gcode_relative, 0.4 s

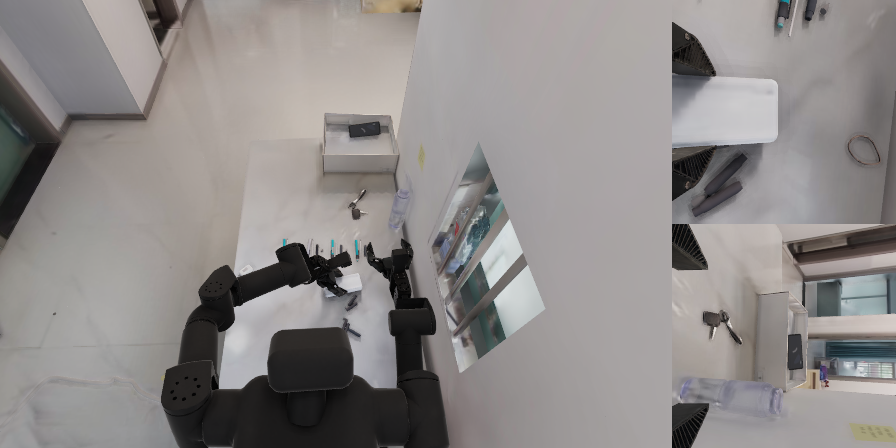R 594 -228 217, 96 14 -24, 15 -99 0, 108. L 504 -78 25, 12 -49 -86, -97 -22 0, 63. Camera -86 -49 1313, 56 0 -83, 1 -100 1

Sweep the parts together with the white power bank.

T2 G91 G1 X-54.9 Y-6.8 Z0.3 A-0.2 B0.2 C-10.2 S61.1
